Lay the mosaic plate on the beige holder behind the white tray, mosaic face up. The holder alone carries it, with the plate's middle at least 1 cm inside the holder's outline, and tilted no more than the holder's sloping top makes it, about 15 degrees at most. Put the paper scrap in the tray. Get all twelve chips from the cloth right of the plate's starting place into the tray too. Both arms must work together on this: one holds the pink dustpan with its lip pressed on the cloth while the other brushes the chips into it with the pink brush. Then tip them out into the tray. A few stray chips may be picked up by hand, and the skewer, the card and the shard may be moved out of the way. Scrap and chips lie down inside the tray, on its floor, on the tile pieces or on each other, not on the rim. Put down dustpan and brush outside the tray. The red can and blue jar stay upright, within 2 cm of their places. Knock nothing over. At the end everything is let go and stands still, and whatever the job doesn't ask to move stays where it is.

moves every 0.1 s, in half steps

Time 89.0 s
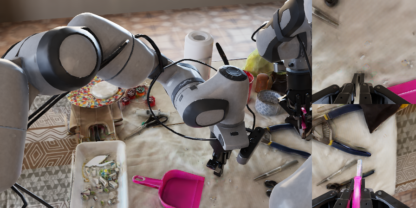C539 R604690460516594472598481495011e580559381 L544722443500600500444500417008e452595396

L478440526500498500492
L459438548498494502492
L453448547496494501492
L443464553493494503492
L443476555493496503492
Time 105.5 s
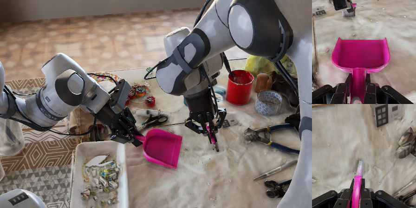C539 R543712468535591477593465503011e555572400 L486714468566574488482499402027e388603390

R481504492
R479504491
R475504491
R473504490
R472504490
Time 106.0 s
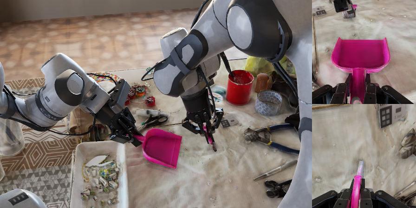C539 R540712468535591478593465504011e554572399 L486714468566574488483499402027e388603390

R470504489
R470504489 L500500498
R468504489
R468504489
R466504488
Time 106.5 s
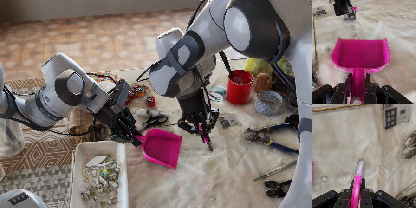C539 R537712468536591480593464504011e553573400 L486714468566574488483499402027e388603390

R466504487
R466504487495504503490
R465502484495504503490 L500502498
R465502484495504503490
R465502482495504503490
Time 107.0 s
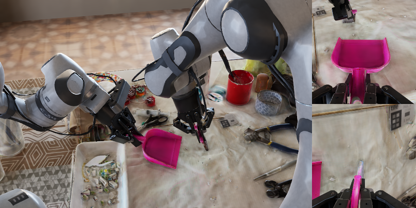C539 R534712469536591481593464504011e552573400 L486714468566574488482499402027e388603390

R465504482495504503490
R465504480493504505490
R463502480493504505490
R463502480493504505490
R463502480493504505490
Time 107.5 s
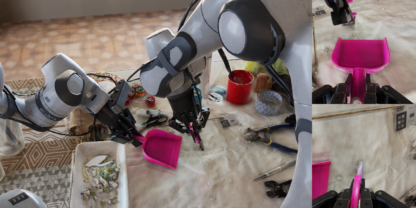C539 R530712469536591481593464504011e551574400 L486714468566574488482499402027e388603390

R463504480493504503490
R464504478493504503490
R464504478493504503490
R464504478493504505490
R464504478493504505490
